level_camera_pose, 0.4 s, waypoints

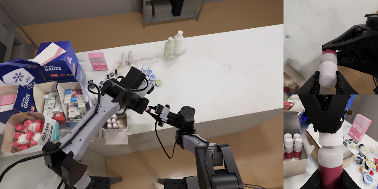R 29 728 278, -89 12 43, 39 -27 88, 21. L 3 672 271, 38 92 12, 78 -25 -57, 21. Camera 878, 0 90 44, 100 0 0
R507682320411512543539473588021 L501668318538592512578475443021

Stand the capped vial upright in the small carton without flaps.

R507682319410512541537474589011 L501668318538592512578475443011
